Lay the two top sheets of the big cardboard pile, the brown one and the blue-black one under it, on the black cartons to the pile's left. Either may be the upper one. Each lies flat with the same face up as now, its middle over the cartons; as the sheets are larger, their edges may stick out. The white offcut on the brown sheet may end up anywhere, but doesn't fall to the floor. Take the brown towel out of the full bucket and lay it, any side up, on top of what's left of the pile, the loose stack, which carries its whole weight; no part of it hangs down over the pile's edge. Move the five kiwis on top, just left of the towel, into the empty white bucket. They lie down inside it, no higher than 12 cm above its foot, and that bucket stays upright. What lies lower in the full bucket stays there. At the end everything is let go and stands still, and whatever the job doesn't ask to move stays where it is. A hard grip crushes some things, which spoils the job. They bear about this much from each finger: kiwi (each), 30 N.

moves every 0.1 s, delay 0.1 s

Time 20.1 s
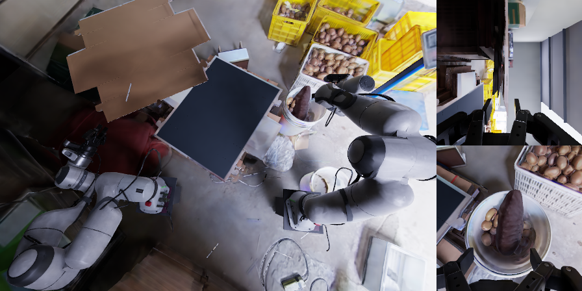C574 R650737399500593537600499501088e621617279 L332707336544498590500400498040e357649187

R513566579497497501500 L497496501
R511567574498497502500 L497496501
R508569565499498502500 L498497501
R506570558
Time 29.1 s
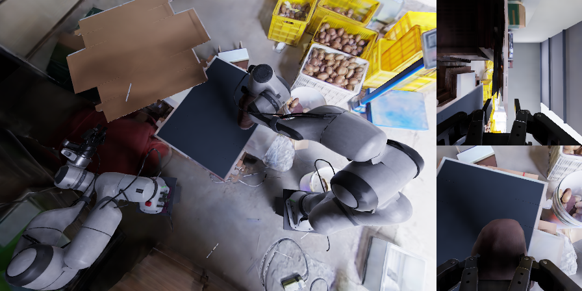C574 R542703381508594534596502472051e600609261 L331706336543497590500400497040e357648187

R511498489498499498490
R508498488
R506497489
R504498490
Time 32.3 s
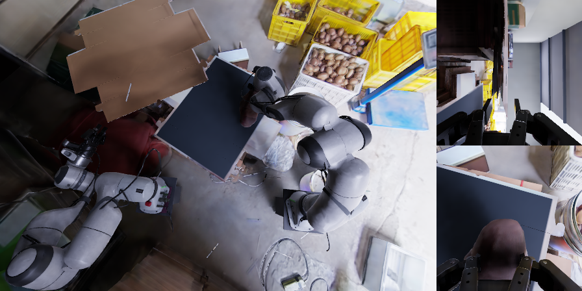C574 R558744415511592537596499473051e590633291 L331706336543497590500400497040e357648187

R503558535508501499490
R503557532509501498490
R502558530510502498490
R499544521507502498490
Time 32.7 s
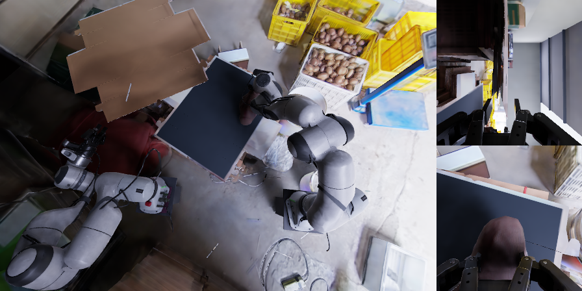C574 R560756423512589544597500475051e587643297 L331706336543497590500400497040e357648187

R496531512504503499490
R496518506501503500490
R498513501500503500490
R499512500500503501490
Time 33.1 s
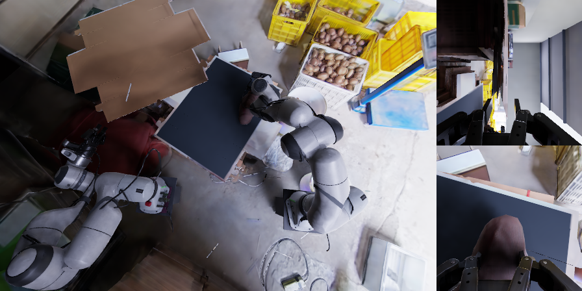C574 R560763428513586549597499476051e584650300 L331706336543497590500400497040e357648187

R499512499499503501490
R499512499499503501490
R499511499
R499509498
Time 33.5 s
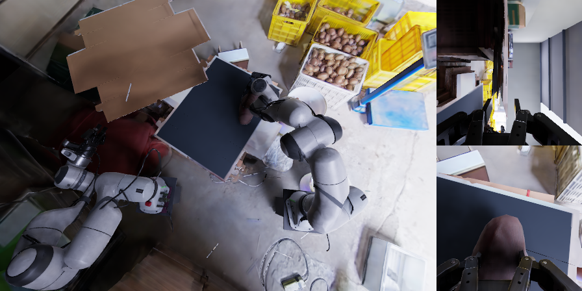C574 R559764428513586549596500474051e584651300 L331706336543497590500400497040e357648187

R500507497
R500506496
R500505495
R501501496499500500460
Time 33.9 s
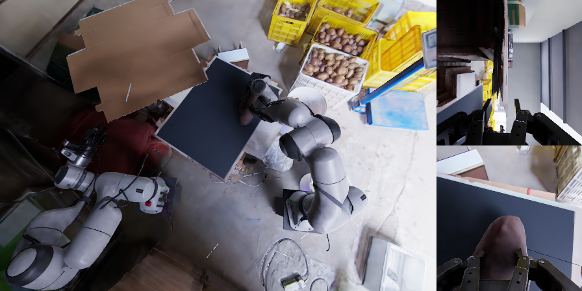C574 R559765429513586549596500473046e584653301 L331706336543497590500400497040e357648187

R502500496499500500460
R502500496499500499460
R503498497499500499462
R505497499500500499463
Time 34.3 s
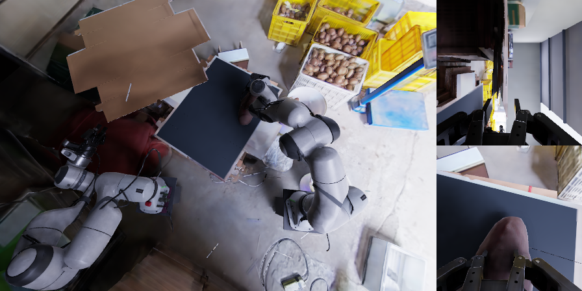C574 R558766428513587548596501473034e584653301 L331706336543497590500400497040e357648187

R506497499500500499468
R506497499500500499469
R506497499500500499469
R506497499500500499540
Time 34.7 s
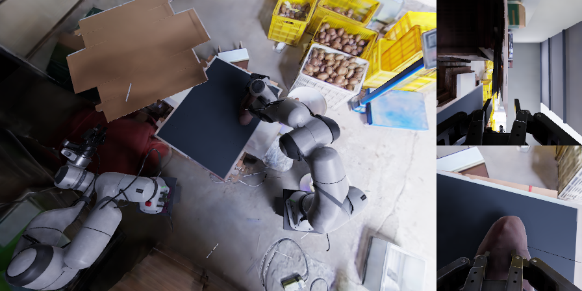C574 R558766428513587548596501473031e584653301 L331706336543497590500400497040e357648187

R506497499500500499540
R506497499500500499540
R502497499500500500540
R498496500500499501540
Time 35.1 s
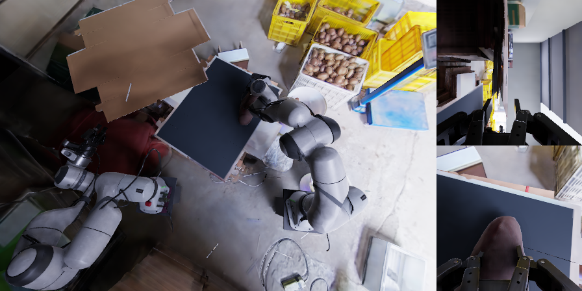C574 R561767427515587547596499472055e584653301 L331706336543497590500400497040e357648187

R494495501501499501533
R493495502501499501524
R493496502501499501516
R494498501500499501507
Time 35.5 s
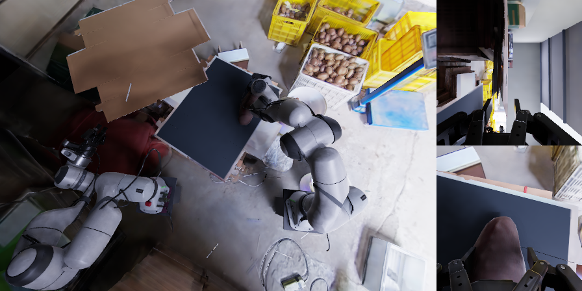C574 R561766427515587548596499472088e584652300 L331706336543497590500400497040e357648187

R495500501
R497501501
R499501501
hold
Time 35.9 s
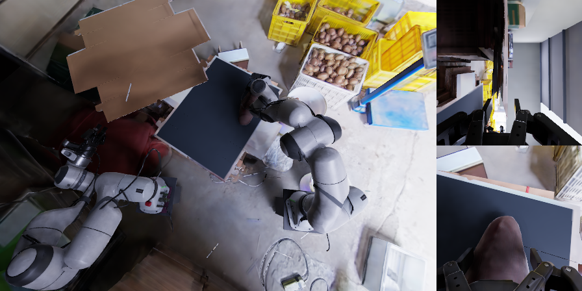C574 R559765427514587548596500473088e584651300 L331706336543497590500400497040e357648187

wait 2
R500501502
R499491499
R498481497
R501461492500499500487
R505445486499497500487
R531452482497489499490
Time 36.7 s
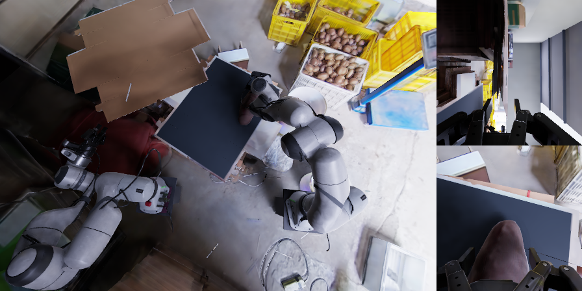C574 R559760428513586549597500474081e586649299 L331706336543497590500400497040e357648187

R555465480494482498500
R578487481493476498500
R589503485493472499500
R589512488494470500500
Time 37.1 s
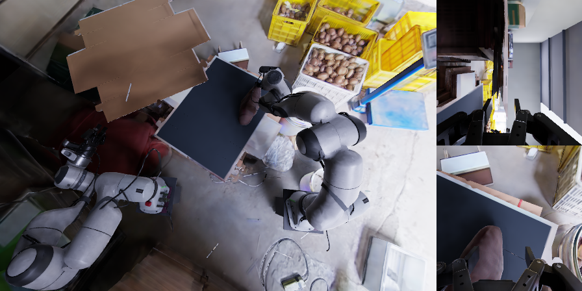C574 R577750426506589546600496495075e601638298 L331706336543497590500400497040e357648187

R585516490495469500500
R579516491496468501500
R575515493496468501500
R571519494495467500500
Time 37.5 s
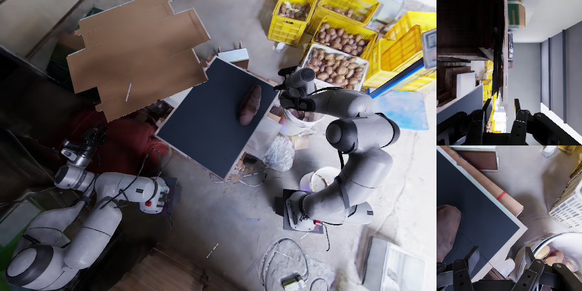C574 R605753424493591540596496528075e625636299 L331706336543497590500400497040e357648187

R569525494494467500500
R562531496494467500500
R557534499494467501500
R544544503495471501500
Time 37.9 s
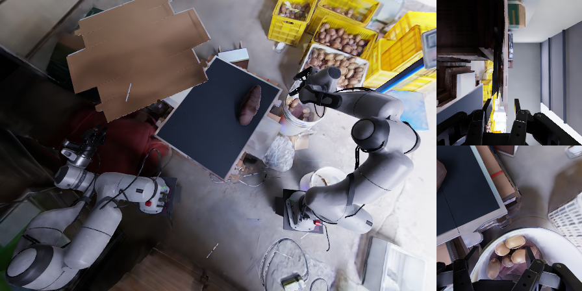C574 R628759419483594529580496559075e645641298 L331706336543497590500400497040e357648187

R533552507495475502500
R515556513497483502500
R502558516498489501500
R497544516499495501500
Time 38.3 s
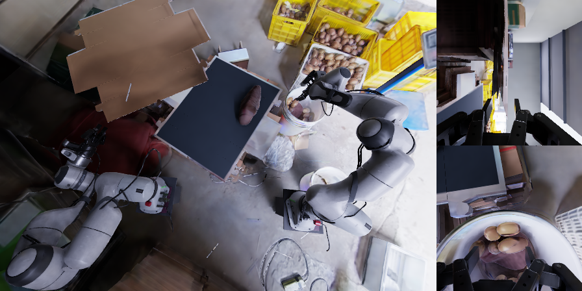C574 R636769419477595521566499575075e653650300 L331706336543497590500400497040e357648187

R497530513
R500517511
R503509508
R504507506
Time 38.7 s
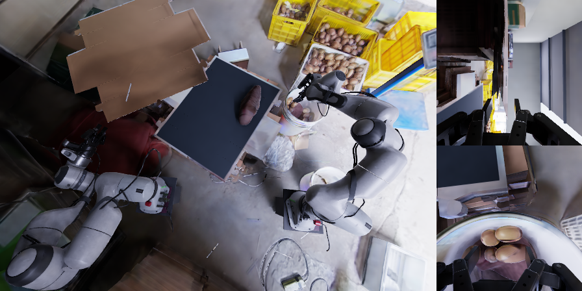C574 R634776421474594521564501577075e653658303 L331706336543497590500400497040e357648187

R504508504
R503509503
R502509503
R502507502
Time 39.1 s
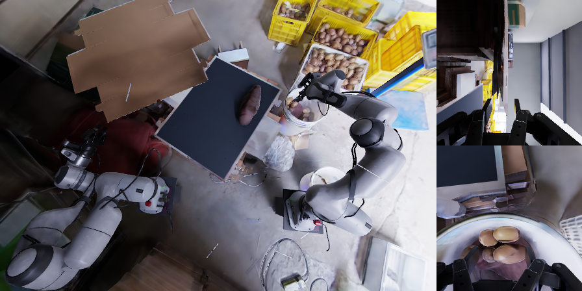C574 R635777422475595520563500578075e653659303 L331706336543497590500400497040e357648187

R502504501
hold
R501498499
R501497499
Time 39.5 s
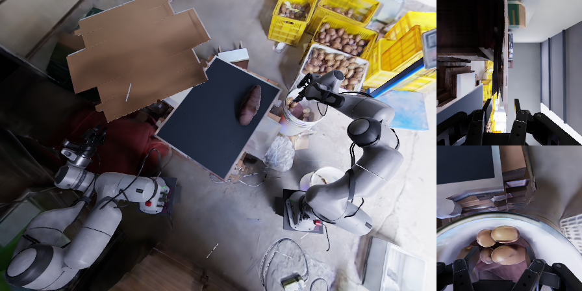C574 R635779423476595520564500577075e652661304 L331706336543497590500400497040e357648187

R501498498
R500498498
R500498498
R500498498
R500498498
R500498498
R500498498
R498505499
R496512501
R493524505
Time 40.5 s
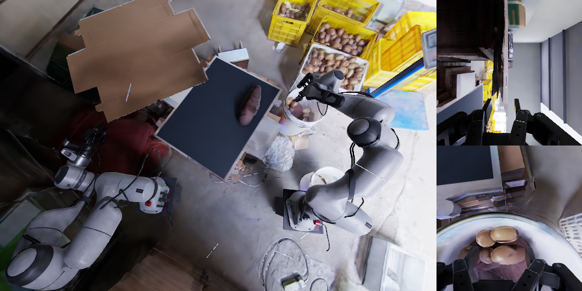C574 R635779423476595520564500577075e652662305 L331706336543497590500400497040e357648187

R490535509
R488541513
R489544516
R491542517
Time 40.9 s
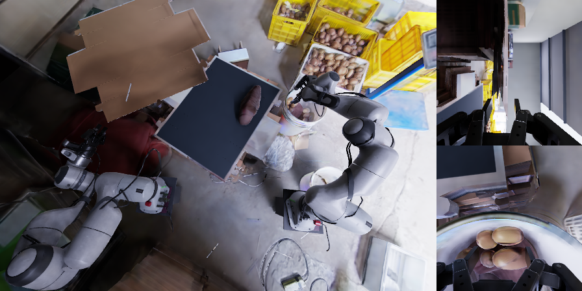C574 R633785422477596517563501577075e650665306 L331706336543497590500400497040e357648187

R493538518503501501500
R495531518503501501500
R497526517504501501500
R498521516504501501500
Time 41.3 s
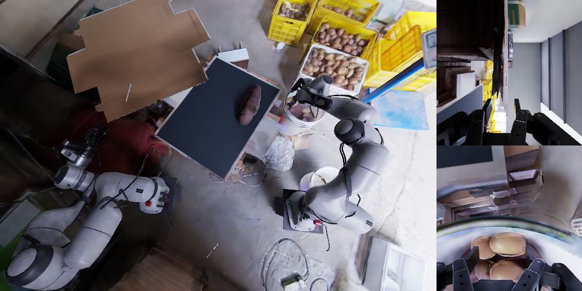C574 R630794424477596517564502577075e647673309 L331706336543497590500400497040e357648187

R499518514503500501500
R499516511503500501500
R499514509
R499512507
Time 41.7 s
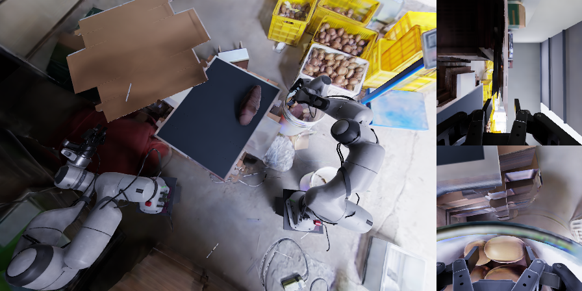C574 R630797426477596518564501577075e646676310 L331706336543497590500400497040e357648187

R499510506
R500509506
R500508506
R500506506
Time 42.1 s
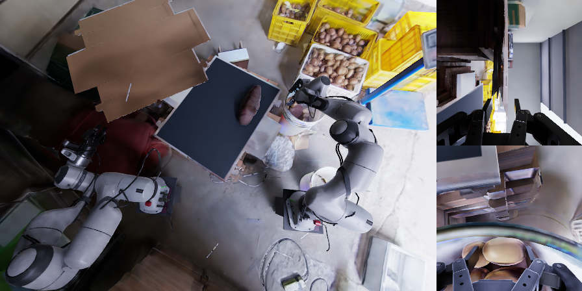C574 R630799426477596518564501577075e646678310 L331706336543497590500400497040e357648187

R499503505
R499500503
R498500502
R498500501
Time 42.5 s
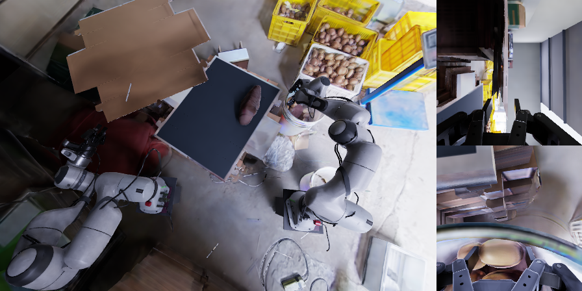C574 R630800427477595519564500577075e646680310 L331706336543497590500400497040e357648187

R498500500
R498500500
hold
hold
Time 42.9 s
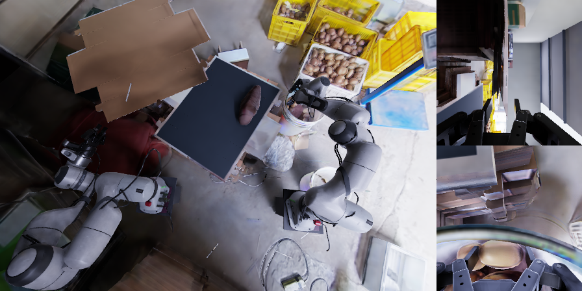C574 R630799427477595520564500577075e646680310 L331706336543497590500400497040e357648187

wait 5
R499501499500500500494
R499501499500500500494
R499501499500500500495
R499502498
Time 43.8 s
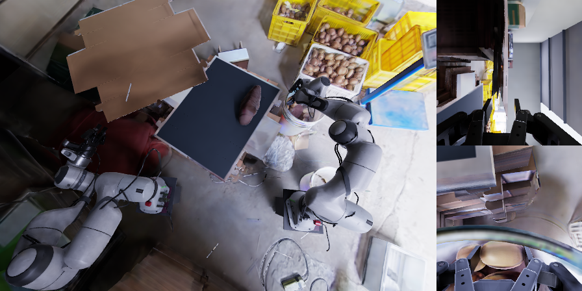C574 R630799428476595520564500577070e646680310 L331706336543497590500400497040e357648187

R499502498
R499502498
R499502498
R499502498
R499502498
R499502498
R499504498
R499507498
R499509498
R499512498
R499512498
R499512498
R499512498
R499512498
R499512498
R499512498
R499512498
R499512498
R499512498
R499512498
R499512498
R499512498
R499512498
R499501498
R499490498
R500479497
R501468496
R504456493
R508444490
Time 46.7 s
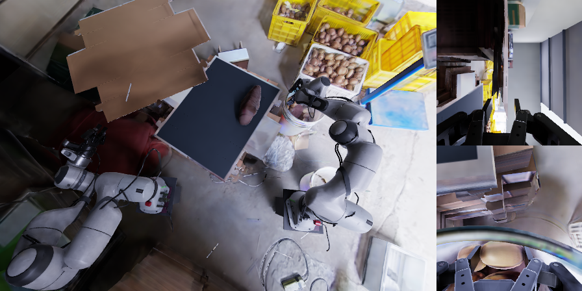C574 R629797428476595521564500577070e647678310 L331706336543497590500400497040e357648187

R509450490
R508460489
R505474488
R503484488497501500500
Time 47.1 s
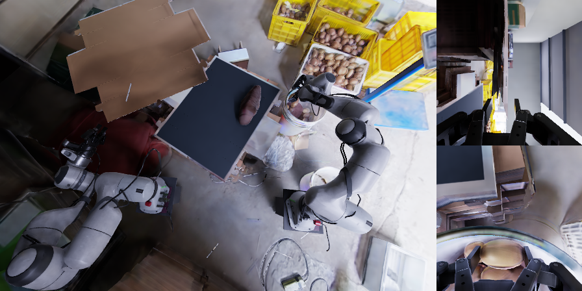C574 R631788428476595522563498577070e648672309 L331706336543497590500400497040e357648187

R502488489497501500500
R503487491497501500500
R504486493
R504488494
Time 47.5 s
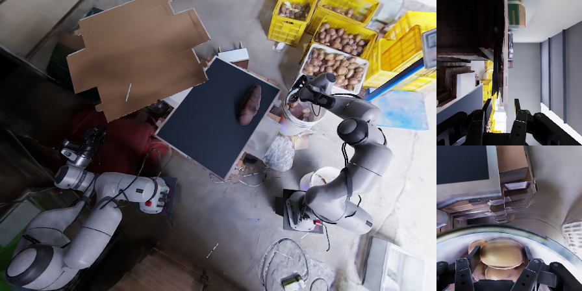C574 R631786427476595521563499577070e649669308 L331706336543497590500400497040e357648187

R503493495
R501498496
R501502498
R500504500
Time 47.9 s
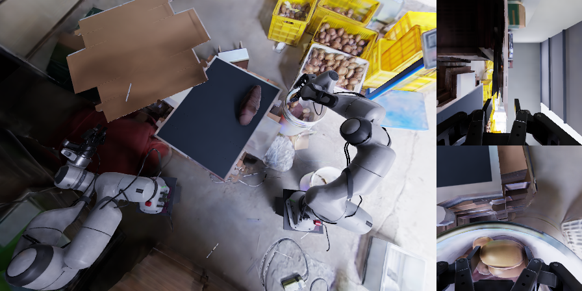C574 R632784425476595520563500577070e649666307 L331706336543497590500400497040e357648187

R500504501
R500503503
R500502503
R499501504
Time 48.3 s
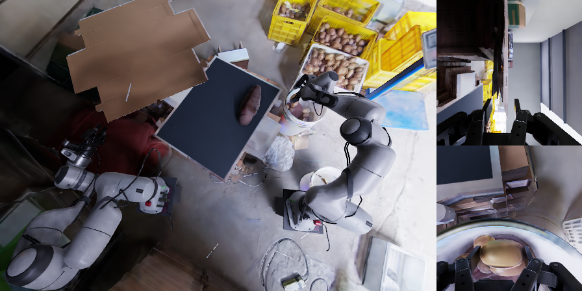C574 R632784425476595519564501577070e649666307 L331706336543497590500400497040e357648187

R499501504
R499501504
R500501504
R501501504
R502501504
R501501503
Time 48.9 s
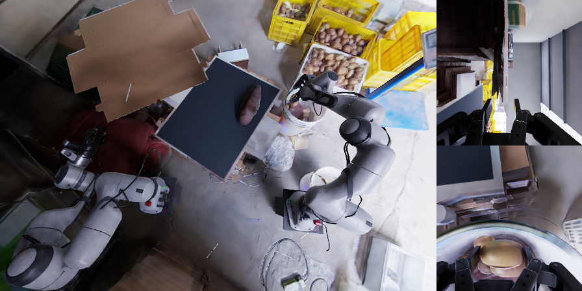C574 R631784425476595519564500577070e649666307 L331706336543497590500400497040e357648187

R500501503
R500502502
R499502501
hold
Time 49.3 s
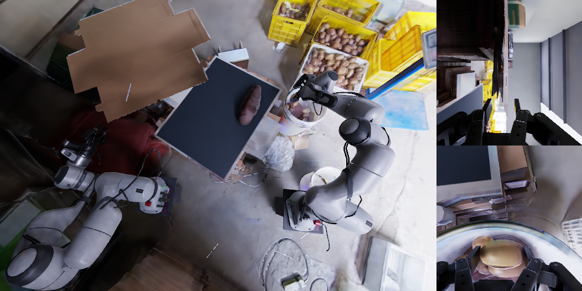C574 R632784425476595520564500577070e649666307 L331706336543497590500400497040e357648187

hold
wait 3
R501493499
R503487497
R506475491
